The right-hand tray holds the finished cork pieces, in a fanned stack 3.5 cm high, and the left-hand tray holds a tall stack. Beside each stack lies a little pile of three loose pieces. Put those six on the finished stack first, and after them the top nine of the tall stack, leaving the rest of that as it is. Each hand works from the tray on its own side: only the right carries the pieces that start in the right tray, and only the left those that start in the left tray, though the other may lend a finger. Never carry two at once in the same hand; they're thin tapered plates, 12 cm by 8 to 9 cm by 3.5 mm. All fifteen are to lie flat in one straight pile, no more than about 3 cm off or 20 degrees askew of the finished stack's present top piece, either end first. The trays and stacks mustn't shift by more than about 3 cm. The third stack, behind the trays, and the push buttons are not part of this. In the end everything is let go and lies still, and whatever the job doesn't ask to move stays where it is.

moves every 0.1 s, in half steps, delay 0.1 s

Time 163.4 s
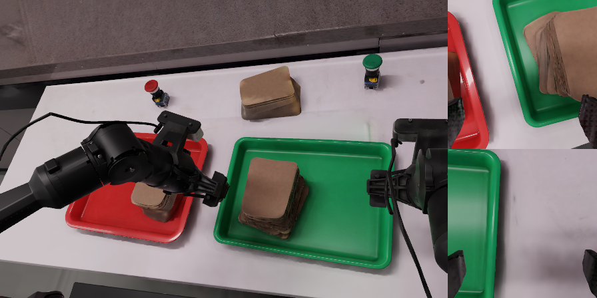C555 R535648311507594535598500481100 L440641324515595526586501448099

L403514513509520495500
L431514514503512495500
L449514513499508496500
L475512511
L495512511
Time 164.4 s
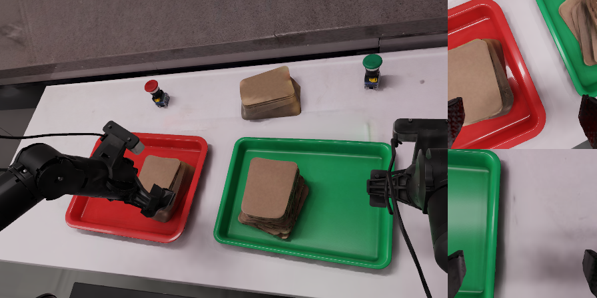C555 R535648311507594535598500481100 L422641325521593529580501440099

L507510505
L505506503
hold
hold
hold
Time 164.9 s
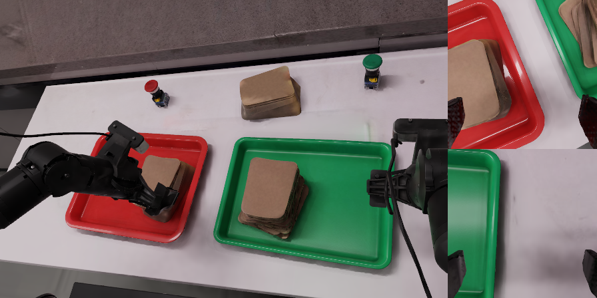C555 R535648311507594535598500481100 L423642326521594527580500440099

hold
hold
hold
hold
hold
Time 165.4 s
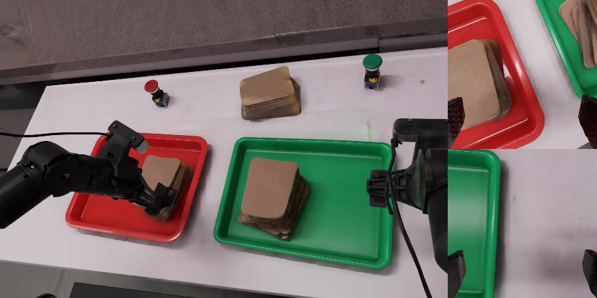C555 R535648311507594535598500481100 L423642326521594528580500440099

hold
hold
hold
hold
hold
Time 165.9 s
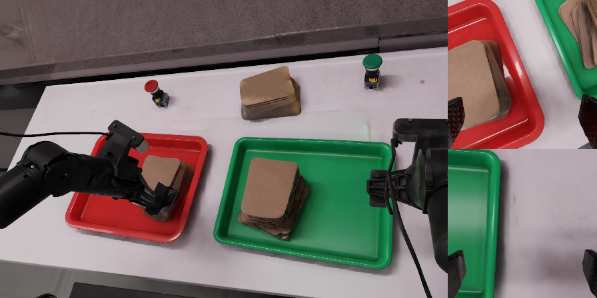C555 R535648311507594535598500481100 L423642326521594528580500440099

hold
hold
hold
hold
hold
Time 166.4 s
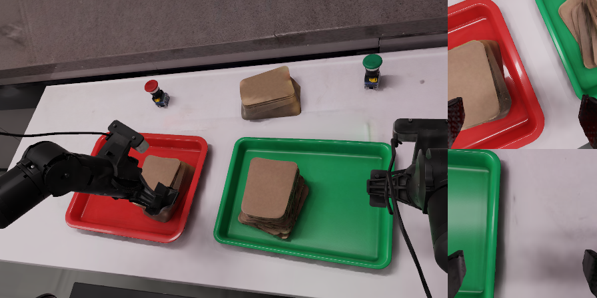C555 R535648311507594535598500481100 L423642326521594528580500440099

done
